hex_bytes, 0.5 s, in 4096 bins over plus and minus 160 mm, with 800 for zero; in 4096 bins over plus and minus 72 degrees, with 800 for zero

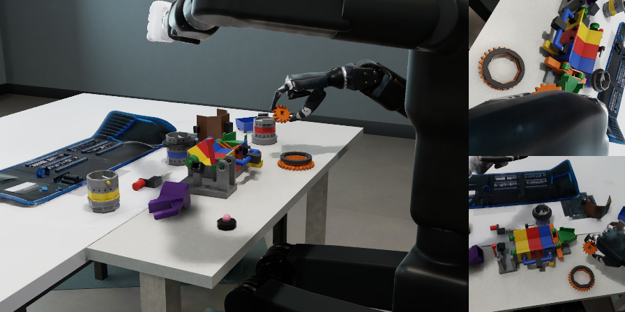R 117 348 1425, -54 80 -28, -83 -56 -2, 44, tips -33 82 169, -36 145 179, -33 94 115, -52 95 113, -70 99 108. L -109 109 1348, 42 1 91, -91 -2 42, 80, tips 2 75 166, 4 169 177, 14 99 111, 32 102 111, 50 107 111. Camera 466, 0 30 95, 100 0 0

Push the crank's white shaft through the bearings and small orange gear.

AC199897078266A3A2FFF8008008008008008008008008008008008008008008007327F576C81080C838045800800800800800800800800800800800800800800800
